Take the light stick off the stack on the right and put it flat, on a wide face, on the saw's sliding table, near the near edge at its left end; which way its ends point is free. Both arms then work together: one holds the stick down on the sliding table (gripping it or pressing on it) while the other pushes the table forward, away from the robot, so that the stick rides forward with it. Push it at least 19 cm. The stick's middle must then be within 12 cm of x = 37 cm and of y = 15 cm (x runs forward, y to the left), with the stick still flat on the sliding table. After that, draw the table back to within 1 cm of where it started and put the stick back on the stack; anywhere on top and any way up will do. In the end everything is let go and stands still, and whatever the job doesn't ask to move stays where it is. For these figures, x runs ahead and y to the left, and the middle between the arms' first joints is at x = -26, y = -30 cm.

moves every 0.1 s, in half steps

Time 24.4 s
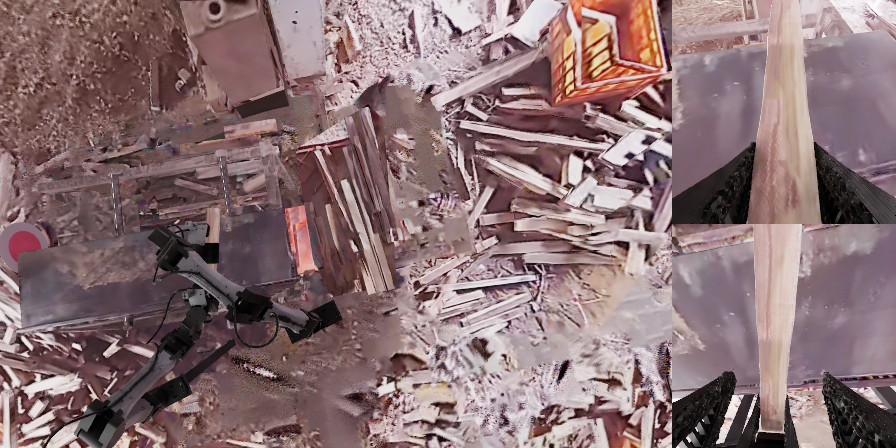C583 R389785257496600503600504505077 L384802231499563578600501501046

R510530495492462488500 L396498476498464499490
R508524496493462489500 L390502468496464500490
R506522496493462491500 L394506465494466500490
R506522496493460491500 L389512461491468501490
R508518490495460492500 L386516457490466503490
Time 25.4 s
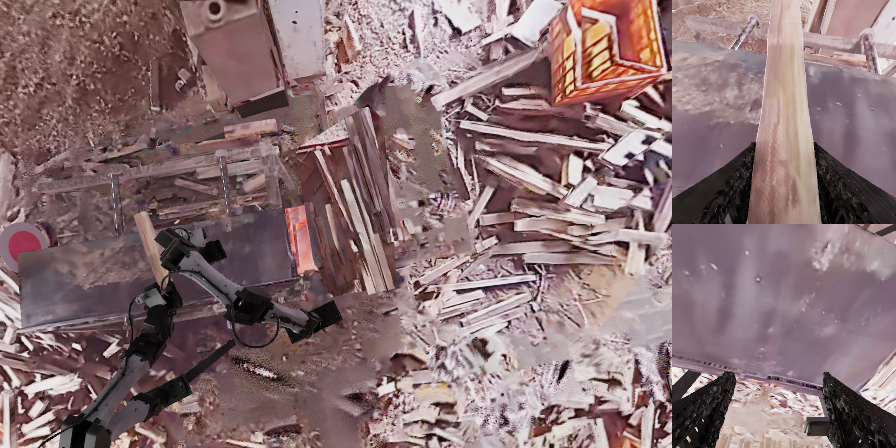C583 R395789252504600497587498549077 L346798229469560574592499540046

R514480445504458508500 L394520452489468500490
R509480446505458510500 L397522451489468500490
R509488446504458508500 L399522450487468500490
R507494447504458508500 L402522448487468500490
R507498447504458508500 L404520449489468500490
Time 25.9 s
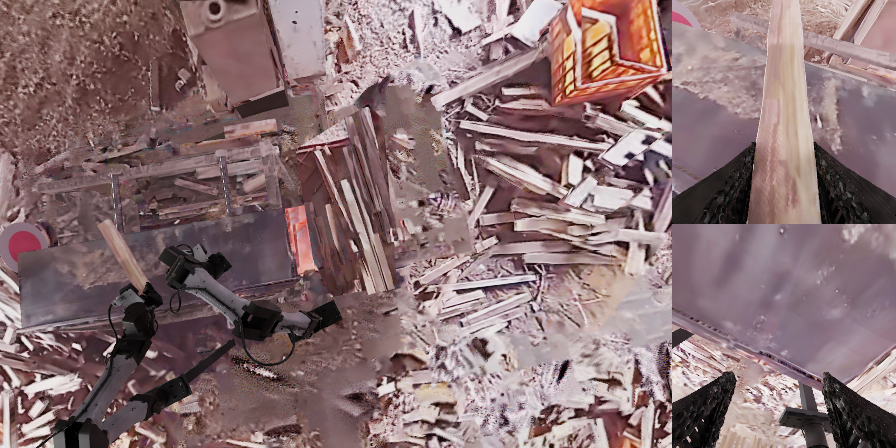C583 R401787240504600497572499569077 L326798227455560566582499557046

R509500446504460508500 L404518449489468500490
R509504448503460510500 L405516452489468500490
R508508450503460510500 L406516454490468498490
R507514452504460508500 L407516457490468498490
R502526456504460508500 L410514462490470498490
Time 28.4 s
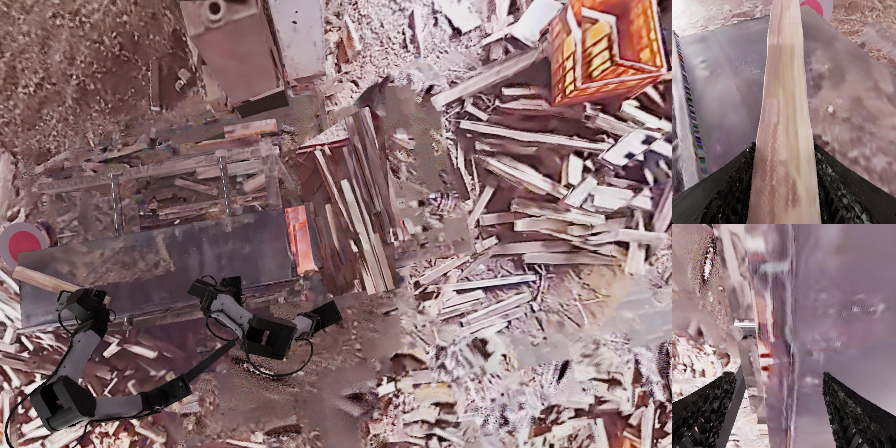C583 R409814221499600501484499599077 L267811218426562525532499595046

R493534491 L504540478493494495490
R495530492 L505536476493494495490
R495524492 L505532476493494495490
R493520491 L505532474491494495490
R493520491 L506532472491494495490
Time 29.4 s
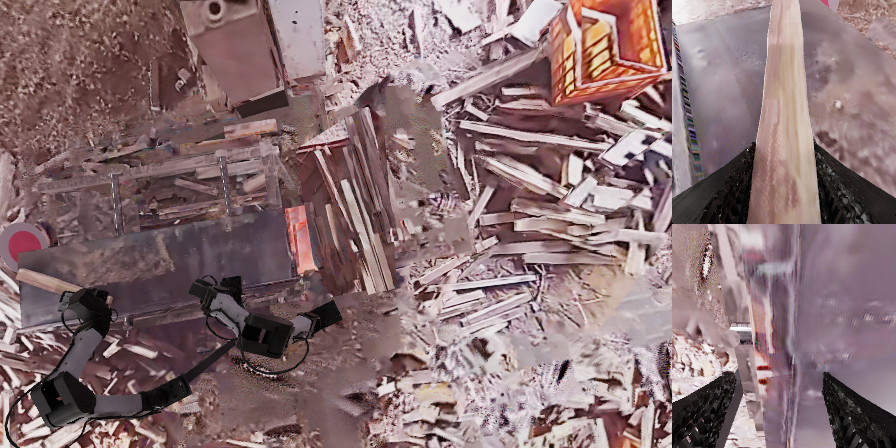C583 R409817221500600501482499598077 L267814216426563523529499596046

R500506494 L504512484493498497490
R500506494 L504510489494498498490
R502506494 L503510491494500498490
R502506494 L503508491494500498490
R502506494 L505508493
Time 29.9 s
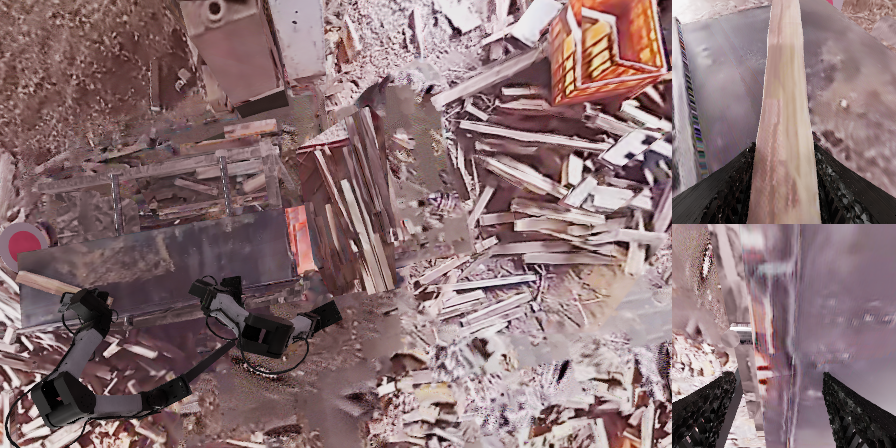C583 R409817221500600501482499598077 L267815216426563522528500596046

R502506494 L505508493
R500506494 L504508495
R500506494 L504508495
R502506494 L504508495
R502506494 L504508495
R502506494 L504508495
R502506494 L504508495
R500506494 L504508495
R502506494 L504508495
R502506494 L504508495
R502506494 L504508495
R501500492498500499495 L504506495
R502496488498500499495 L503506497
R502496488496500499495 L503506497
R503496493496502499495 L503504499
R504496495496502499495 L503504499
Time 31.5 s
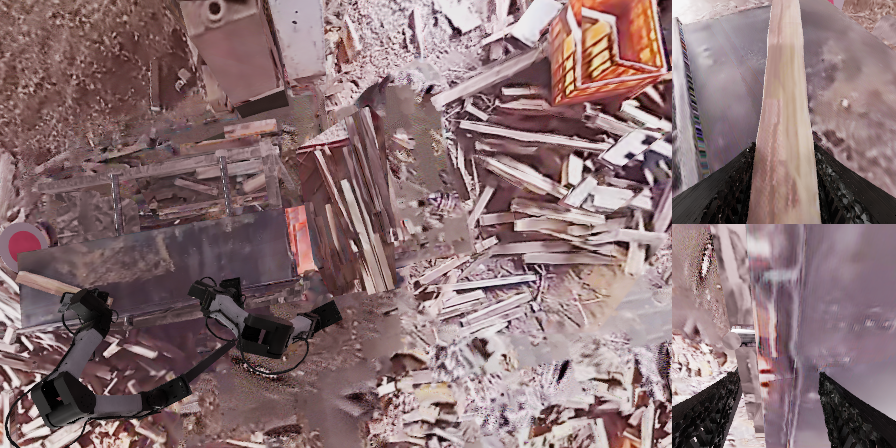C583 R408817221500600502481498598069 L267815215425563522528500596046

R504496495496502499495 L503504499
R505496493496502499495 L503504499
R505496493496502499495 L503504499
R505496493496502499495 L503504499
R505496493496502499495 L503504499
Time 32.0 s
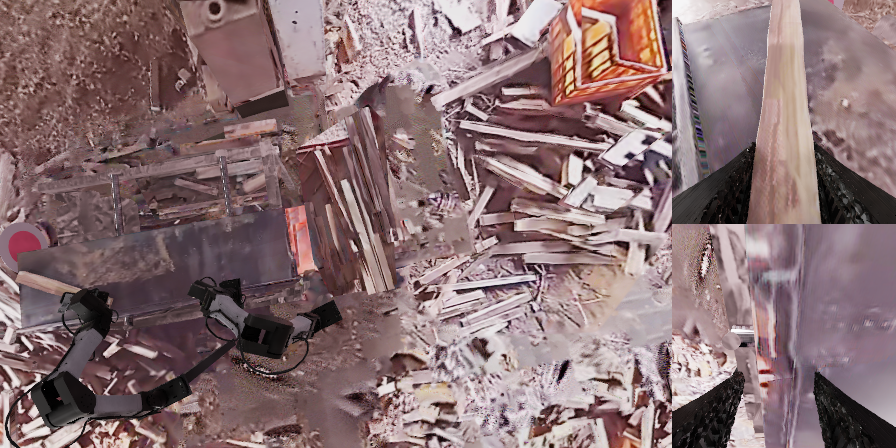C583 R408817221500600502481498598061 L267815215425563522528500596046

R505496493496502499495 L503504499
R505496493496502499495 L503504499
R506496496496502499495 L503504499
R506496496497502497495
R506496496499502497495
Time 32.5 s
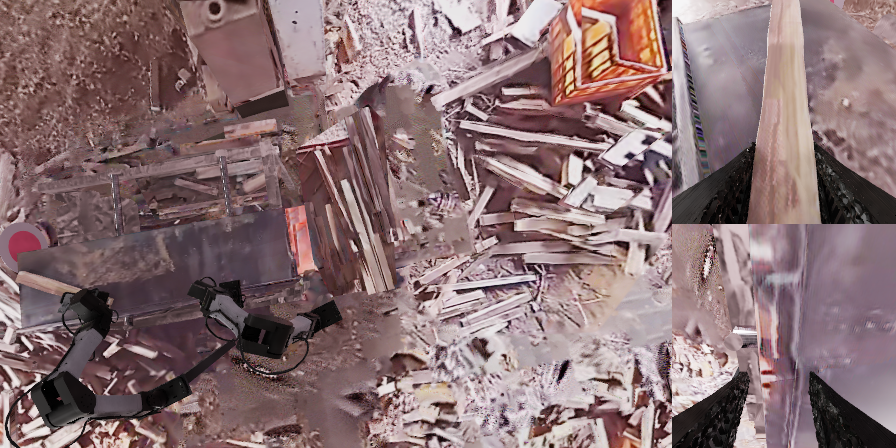C583 R408817220499600501481499598053 L267815215426563522528501596046

R505496498499502497495
R504498500499500497495
R504498500501500498495
R502498501500500500495
R499498502502500501495
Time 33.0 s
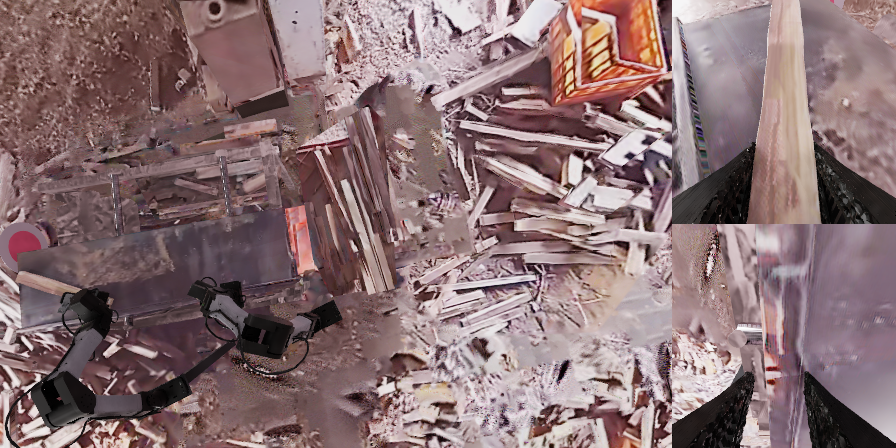C583 R409817220501600499482501598045 L267815215426563522528501596046

R499498504502500501495
R496498505502500501495
R496498505503500503495
R494498504503500503495
R494498504503500503495
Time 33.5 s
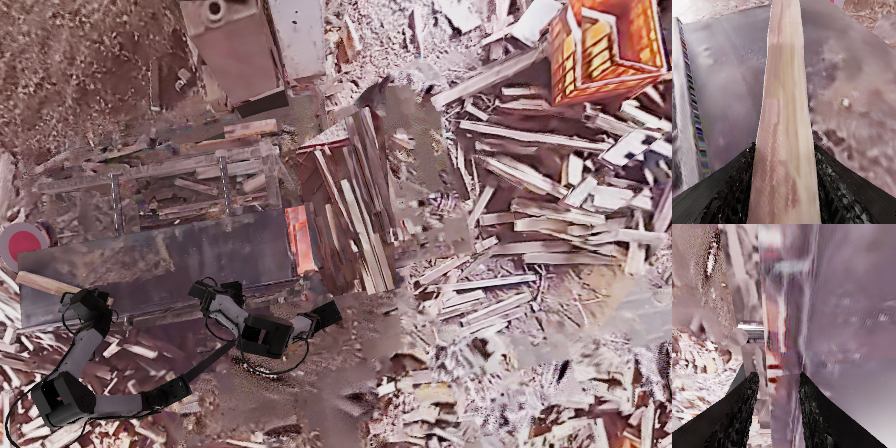C583 R409817219502600499482501598036 L267815215426563522528501596046

R493498506503500503495
R494498504501500503495
R495498502501500503495
R496498500501500503495
R496498500499500502495
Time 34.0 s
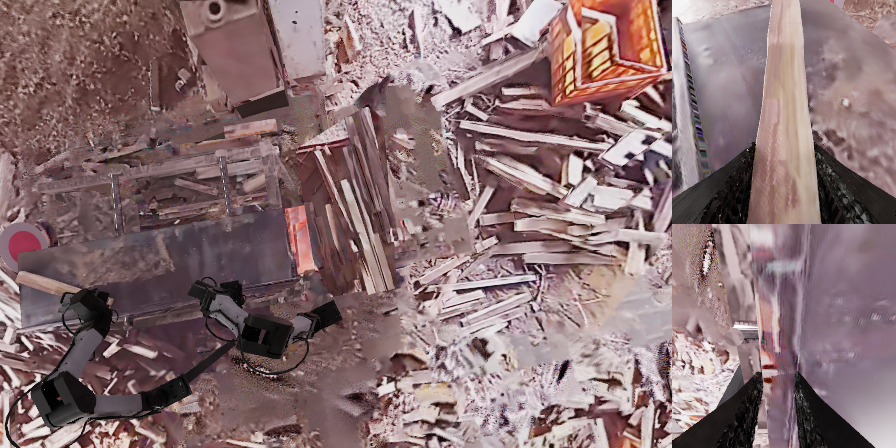C583 R409817220502600501482499598029 L267815215426563522528501596046

R496498499499500502495
R495498496497500503495
R495500496497500503495
R495500502497500501472 L505504498
R495498509497500501472 L508508496
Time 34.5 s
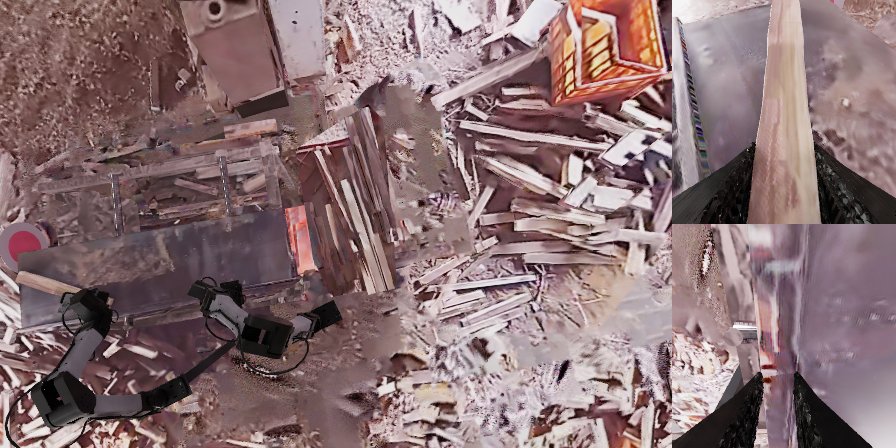C583 R409817220502600501482499598028 L267815215426563522528501596046

R491498518497500501473 L511510500
R488498526 L512512502
R486498537 L508512514
R483498551 L505512527499500497490
R479498567 L501512543
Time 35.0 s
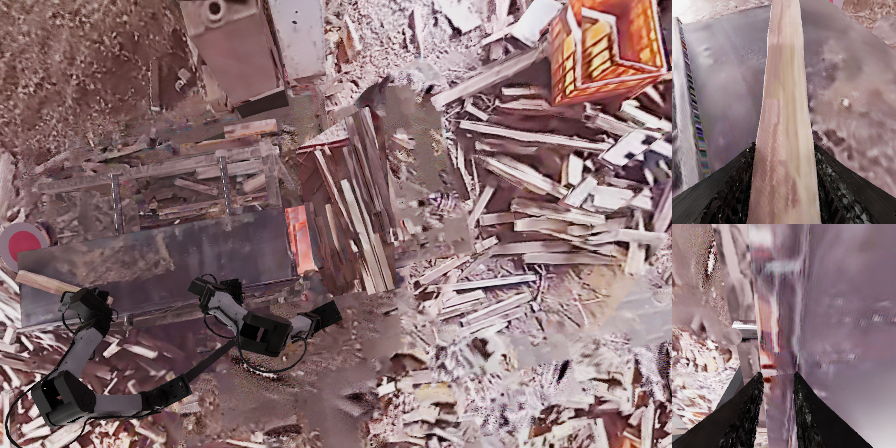C583 R409817222502600498482503598028 L267815217425563522528500596046

R478500577505498504490 L499512553
R477500583505498504490 L498512557
R477500583505498504490 L497514559498500495490
R477500585505498504490 L498514561496500494490
R476500587505498504490 L498514563496500494490
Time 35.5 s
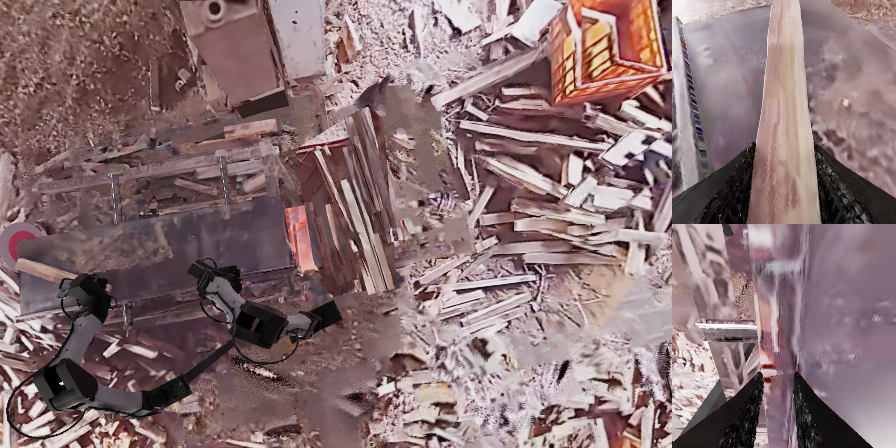C583 R407817234502600497482503598028 L265815229425563522528500596046

R475500589505498504490 L498514563496500494490
R475500589505498504490 L498514563498500493490
R475500589505498504490 L496514563496500492490
R475500589505498504490 L497514561496500492490
R476500587505498504490 L497516561496500492490
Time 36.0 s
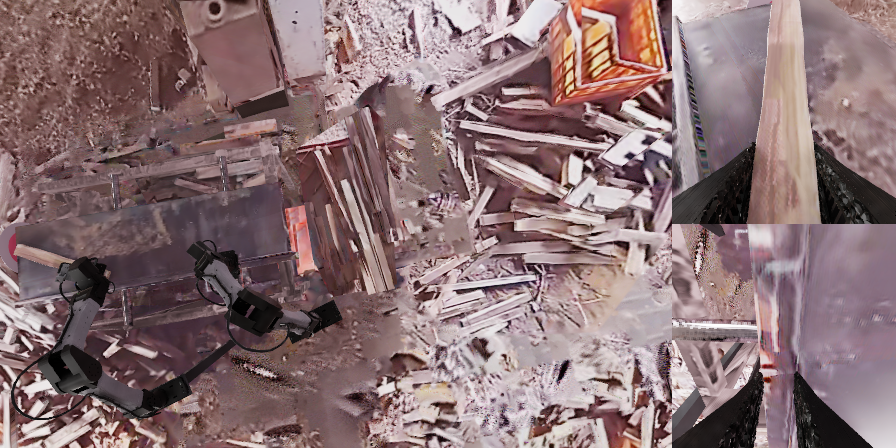C583 R404817247502600497482503598028 L262815242426563522528500596046

R476502587505498504490 L497516559496500492490
R477502583505498504490 L498516557495500492490
R477502583505498504490 L499516555495500492490
R477502579505498504490 L498516551495500492490
R479502573505498504490 L500516547495500492490
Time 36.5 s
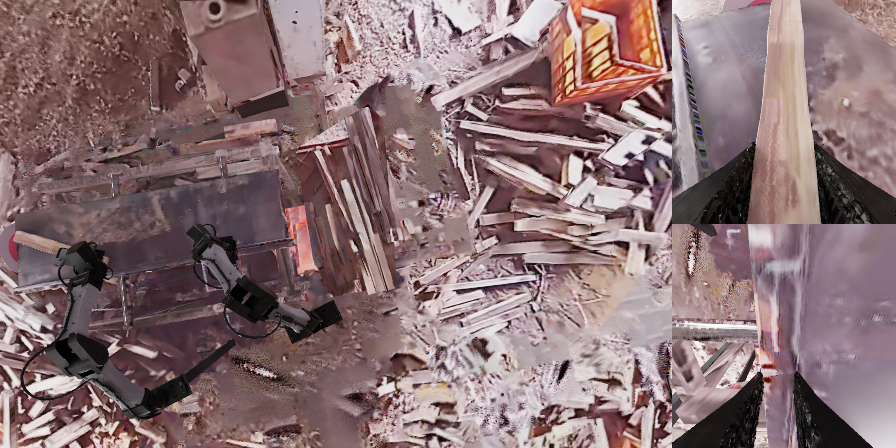C583 R402817260502600497482503598028 L260815254426564522528500596046

R482502555505498504490 L502516529495500492490
R483504551505498504490 L504516523495500492490
R484504549505498504490 L505518521495500492490
R484502549505498504490 L504518523496500492490
R484504549507500505490 L504518523498500493490
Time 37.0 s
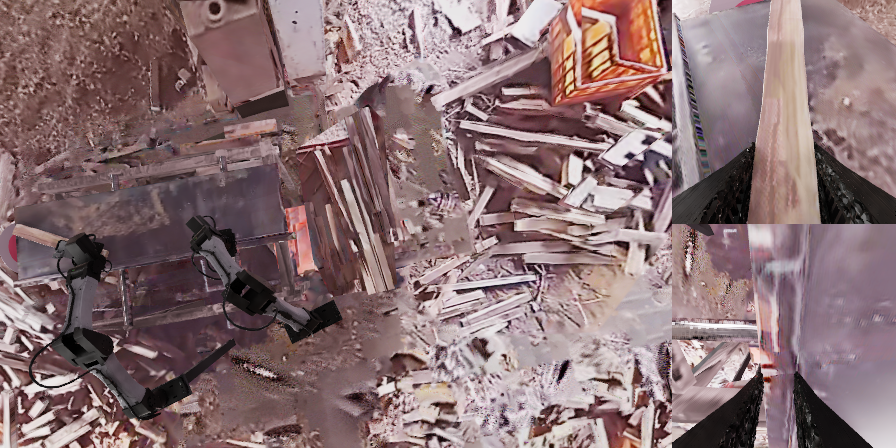C583 R401817265503600497482504598028 L259815260427565521528500596046

R483504545507500505490 L506518517498500493490
R483504545507500505490 L504516517496500492490
R484504543507498505490 L505518515498500493490
R484504543507498505490 L505518515498500493490
R484504543507498505490 L507518515498500493490
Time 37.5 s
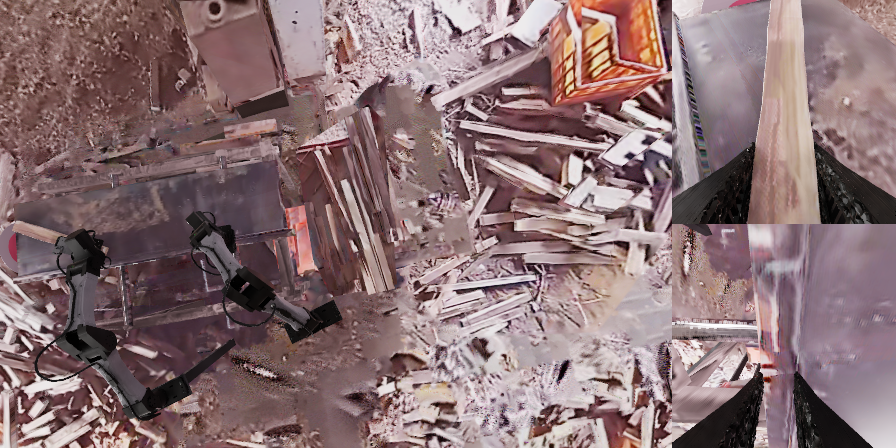C583 R400817269503600497482504598028 L258815263427565521528500596046

R485504539507500505490 L507518511498500495490
R487504534507500505490 L506518507498500495490
R487504529507498505490 L506518500496500494490
R488504527507498505490 L506518500496500494490
R488504527507500505490 L506518500498500495490
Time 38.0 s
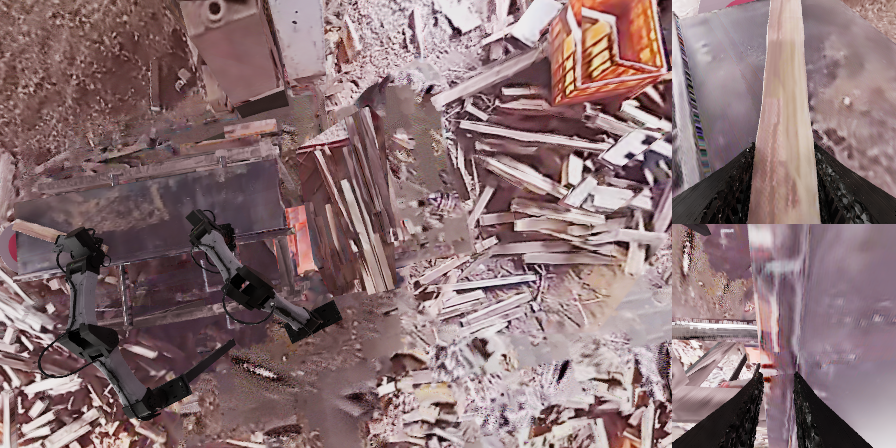C583 R400817270503600497482504598028 L258815265428566521528501596046

R487504529507500505490 L508518501
R488504527507500505490 L507518498
R488504526507500505490 L505518498
R489504524507500505490 L507516498
R489504524507500505490 L507516498
R490504520507500505490 L505506498498500499490
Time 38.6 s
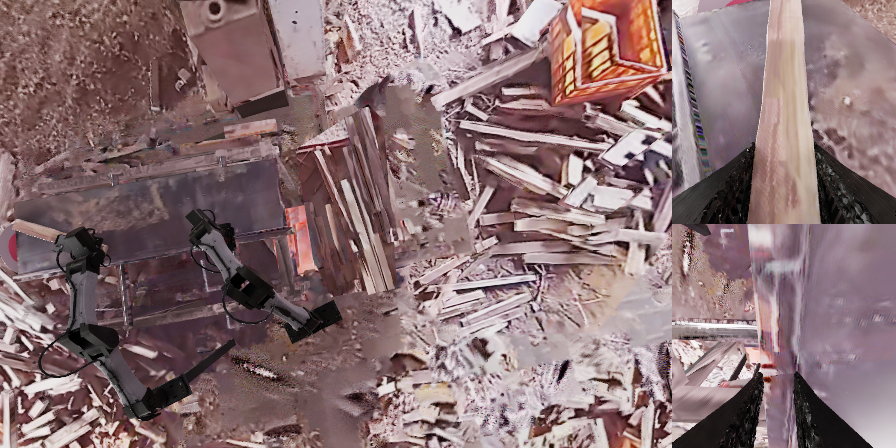C583 R400817270503600496482504598028 L258815265428566521528500596046

R492504516505500504490 L505492498500500504490
R493504506506500502490 L505476498502500511490
R495504496505500504490 L505462498503500516490
R499504478506500502490 L506444485505500521490
R503506463506498502490 L507428475503500527490
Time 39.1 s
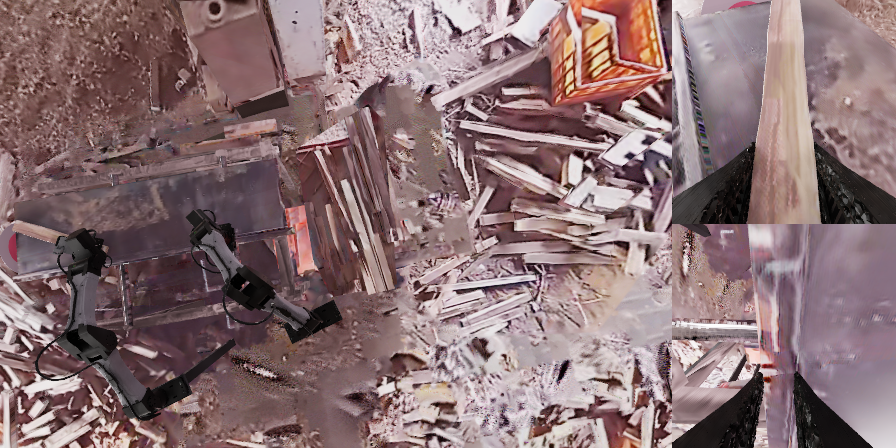C583 R400817269502600497482503598028 L259815263426564521527500596046

R509506446 L510410457506500530490
R511504431 L507394452509502533490
R513504419 L505376446511502534490
R514504416 L503360446511502534490
R509504441 L496360471512502532490
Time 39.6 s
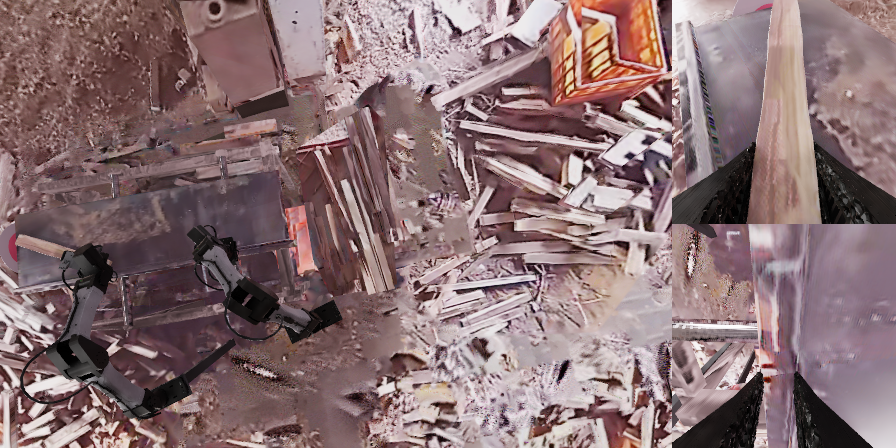C583 R402817256501600498482503598028 L263815249423561519528505596046

R509504441 L494344476517502530490
R505502463 L488346498519502529490
R505504474 L486348508522500527490
R503502486 L482350521524500526490
R502502490 L479352528528500528490
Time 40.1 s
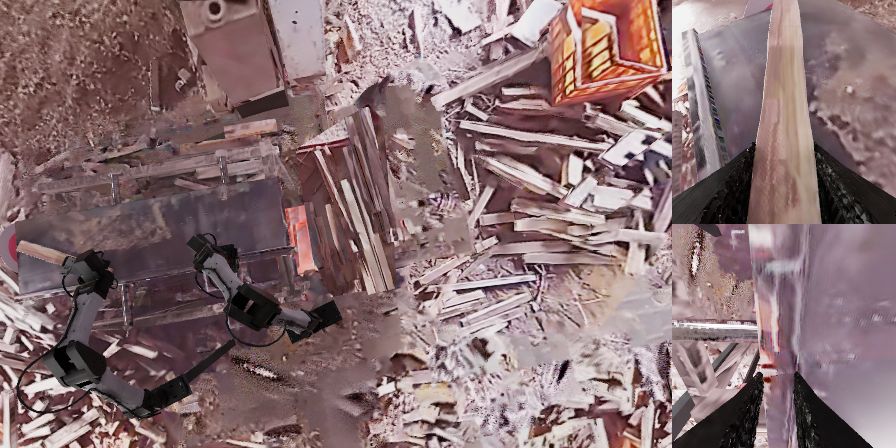C583 R403817251502600497482503598028 L265814243423562517529510595046

R502502490 L479352528529500526490
R502502490 L479354528531498526490
R502502490 L480356531533498527490
R501502492 L480362531535496526490
R507502464 L485360512534496523490
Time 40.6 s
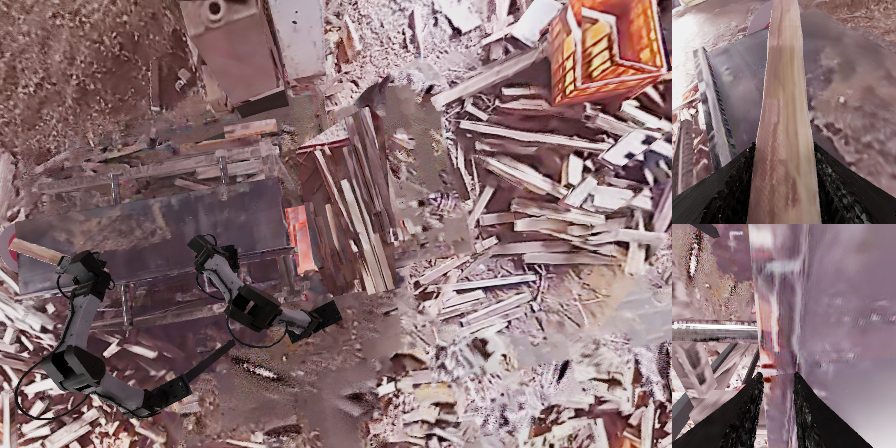C583 R403817251501600499482501598028 L265806243421558518531512594046

R512502438 L504374500534500519490
R516502416 L521394491529506513490
R518502400 L542422503524512509490
R518502394493502495490 L558442517521520506490
R518500396493502497490 L573458534521526501490
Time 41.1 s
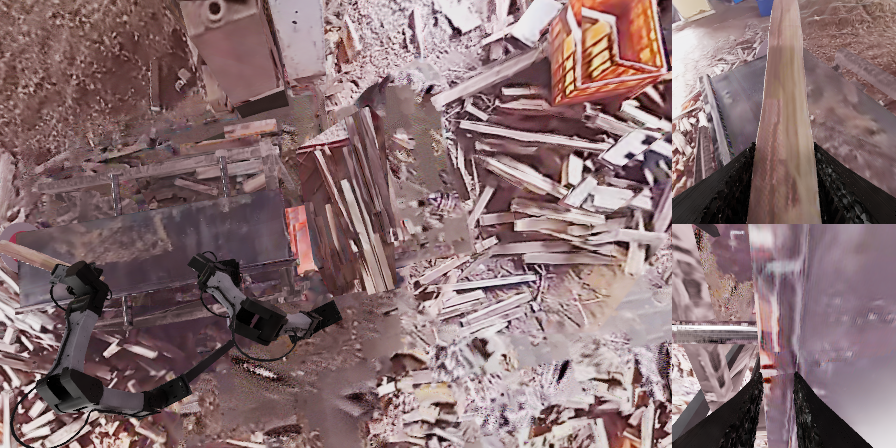C583 R406817238500600503482497598028 L272794238420554525536511593046

R515500401494502498490 L583464541522530498490
R512500428494502500490 L558464545525522496490
R509500435494502500490 L558464549526524495490
R508500439494500500490 L565464550526524495490
R509500448494500500490 L558468545524522494490
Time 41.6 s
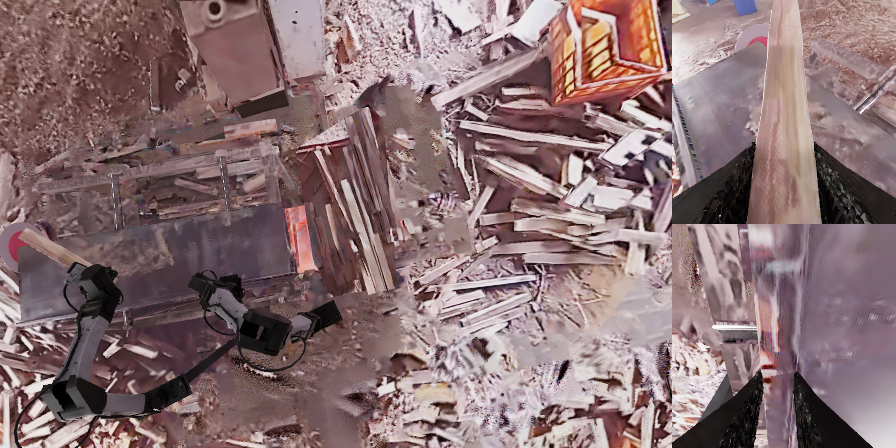C583 R408817225501600503482498598028 L286793240425557535549512586046

R509500446494500500490 L571466550524526494490
R508500445494500500490 L577468550522530491490
R507500453494500500490 L563470543522524493490
R505500459494500500490 L562470545522524491490
R505498459494500500490 L556472544522522491490
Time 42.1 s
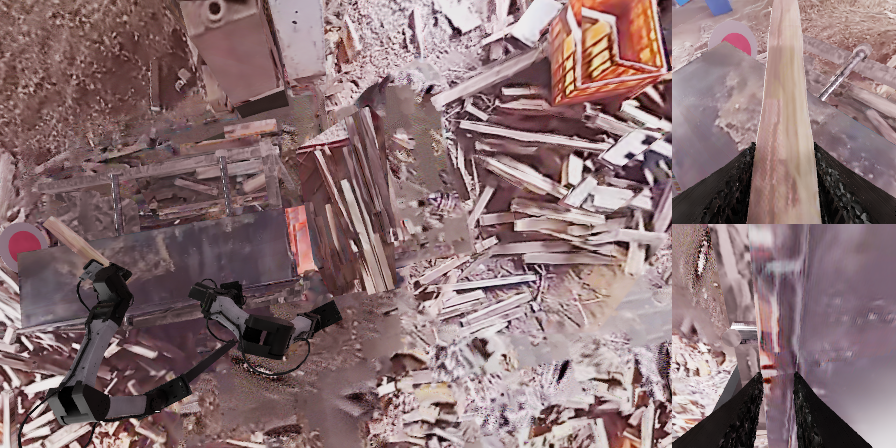C583 R409817221501600504482496598028 L299793243433559544561511578046

R506498455492500499490 L554474544521520491490
R507498453489500500490 L540472541522516491490
R506498451487500500490 L537472539522514491490
R506498451485500499490 L532472535521514491490
R506498449484500498490 L532472535521512491490
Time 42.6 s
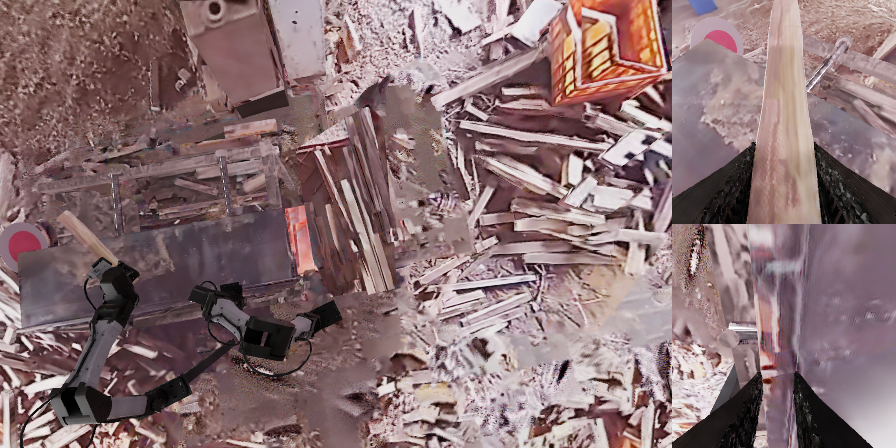C583 R409817220500600508482492598028 L305794245438561549567510573046

R506498449484500498490 L534472536521512491490
R507498447484500498490 L532474535520512492490
R507498447482500497490 L524474532520510492490
R507498453481500499490 L523476530518510492490
R505498459481500499490 L523476530517510489490
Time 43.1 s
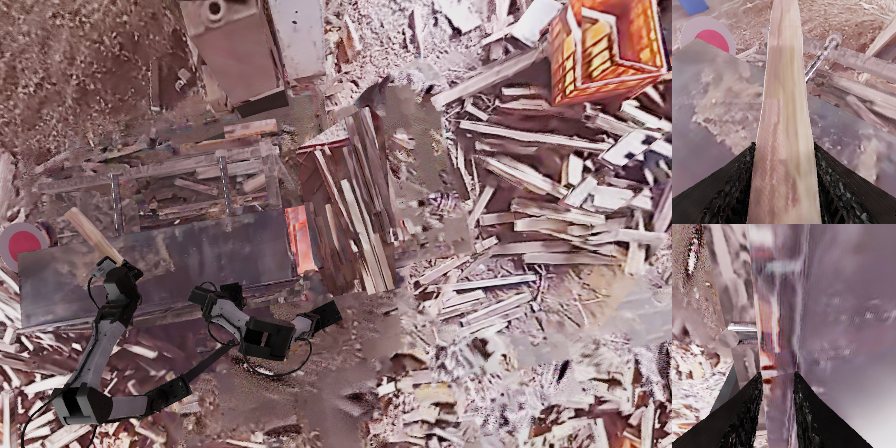C583 R409817220500600509482491598028 L309794246440562551570510570046

R503498463481500499490 L525478531517510489490
R503498463481500499490 L523476530517508489490
R504498461481500499490 L519474530519506490490
R504498461481500499490 L514472531520506492490
R503498463481500499490 L512470532520504492490
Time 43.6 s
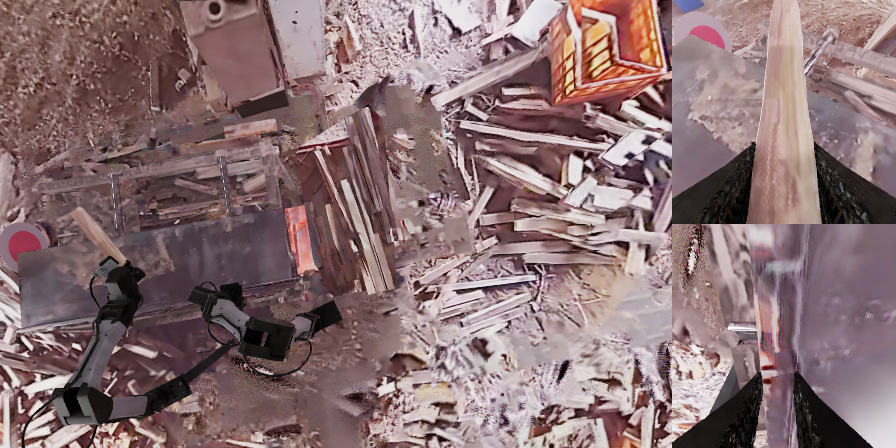C583 R409817220500600509482491598028 L310795246442564551572510569046

R504498461481500499490 L512470532520504492490
R504498461481500499490 L512470532522504493490
R504498461481500499490 L510468531522504493490
R504498461481500499490 L506468530521502495490
R504498461481500499490 L504470525518500496490
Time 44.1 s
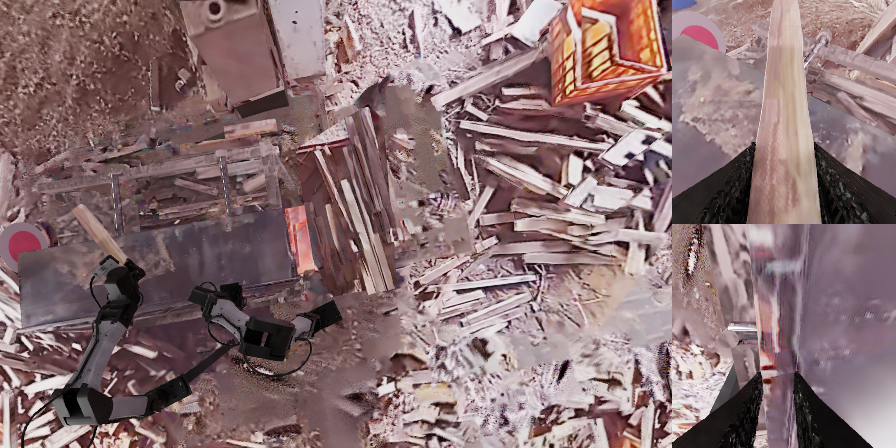C583 R409817220500600509482491598028 L312794248445563554573506568046

R504498461481500499490 L501476520514500497490
R504498461481500499490 L500484513510500497490
R503498463481500499490 L499490508507498498490
R504498461481500499490 L498492506
R504498461481500499490 L497494503
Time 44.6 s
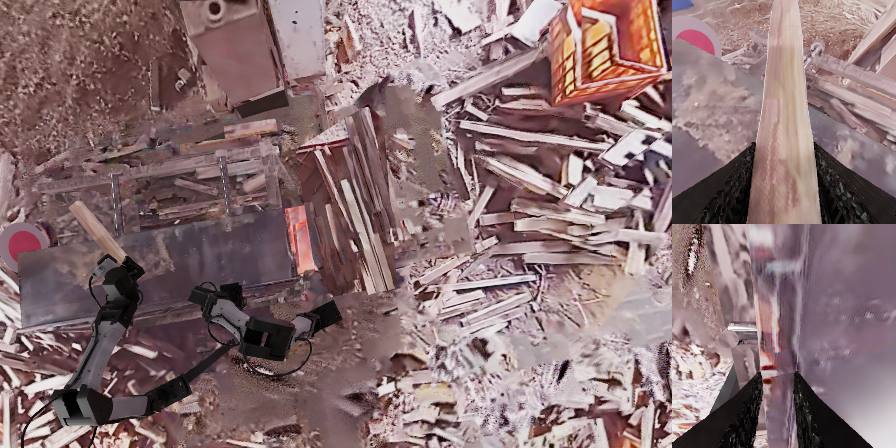C583 R409817220500600509482491598028 L312792249445561558573502568046

R504498461481500499490 L497496501
R504498461481500499490 L497496501
R504498461481500499490
R503498463481500499490
R503498463481500499490
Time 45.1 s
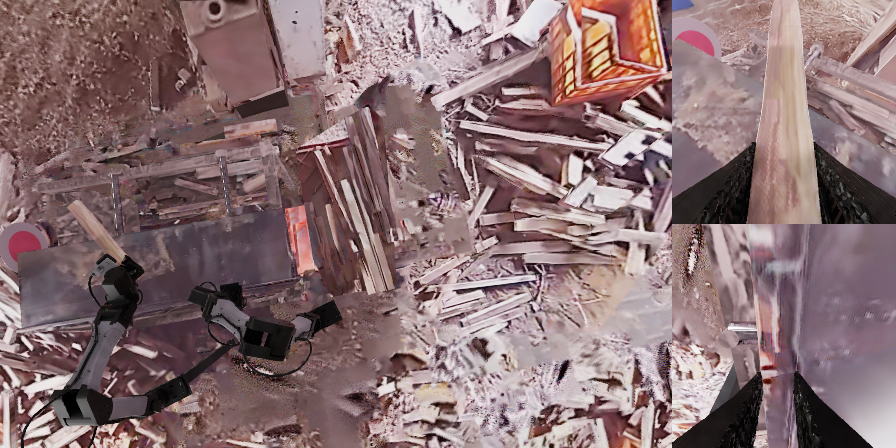C583 R409817220500600509482491598028 L312791250445560558573501568046

R504498461481500499490
R504498461481500499490
R504498461481500499490
R503498463481500499490
R504498461481500499490
R504498461481500499490
R503490463481500499540 L499502497497502501490
R503480463481500499540 L501502496
R504454465482500497540 L509504493497510501490
R511428487491502497528 L519506490498518499490
R508406501495514496523 L535510481497524501490
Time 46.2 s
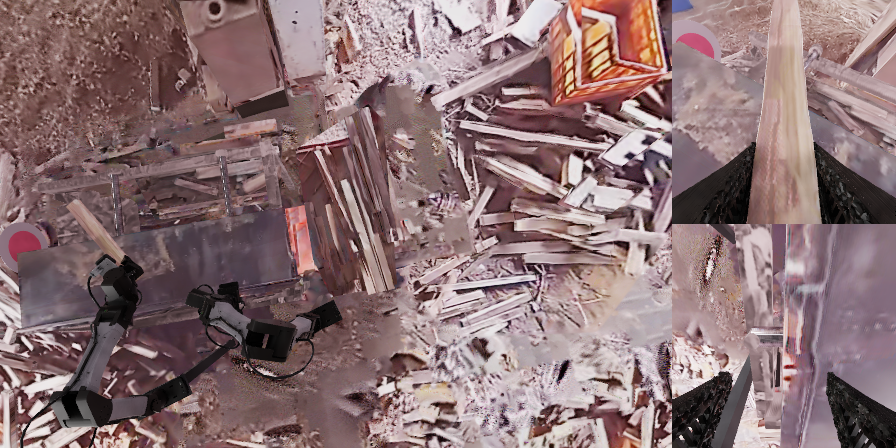C583 R407812216497600502481498598088 L312790250446559560574500567046

R512398509496526494510 L551520472496530500490
R515404518495542490500 L570532466494532500490
R519410524494550487500 L583538465493536497490
R520420539494558487500 L591538461494536498490
R518430549493560485500 L591536461494534498490
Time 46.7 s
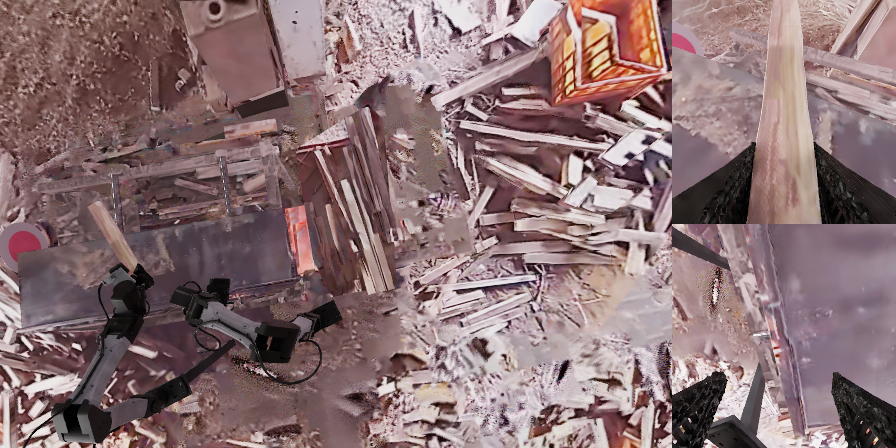C583 R402794220492600503505498600093 L324792243455560566584502555046

R512450560491560484500 L590532459496532499490
R508468565490560481500 L587532460496532499490
R505486568490560481500 L586534457496532499490
R502492569490560481500 L584536457496532499490
R499498572491560484500 L587536456496532499490
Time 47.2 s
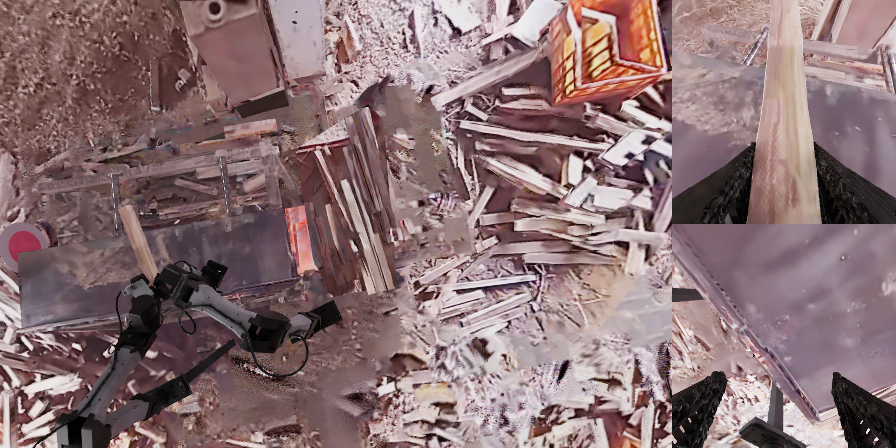C583 R396787234493600503541500591093 L340794235467560572591502541046

R496504573491558484500 L587538456494532498490
R497508576490558486500 L588536458494530498490
R495508575490560486500 L589536461494530498490
R499508572490560486500 L590536465494530498490
R500508568490560486500 L587538466494528498490
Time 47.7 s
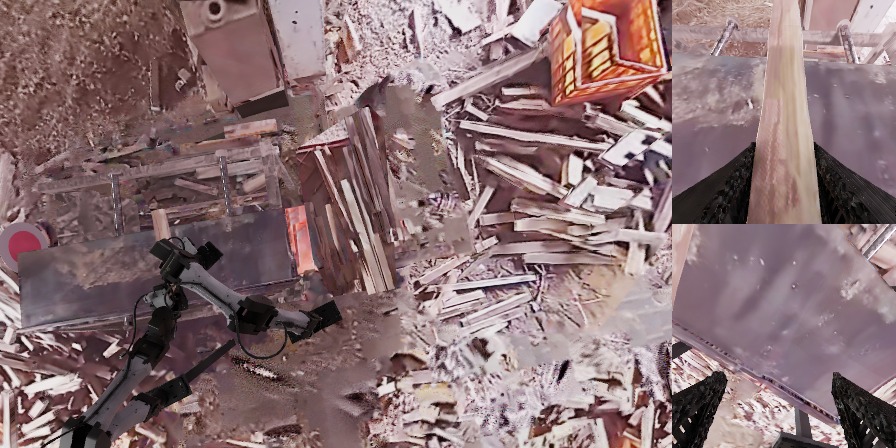C583 R389786251493600504570502571093 L358796229480561577597502524046

R509512550488560485500 L587536473494526498490
R518514537488560485500 L587536477494526498490
R529516515487560484500 L587538485494526498490
R530514505488558485500 L582542492494524500490
R529514502488546485500 L560542499492518499490
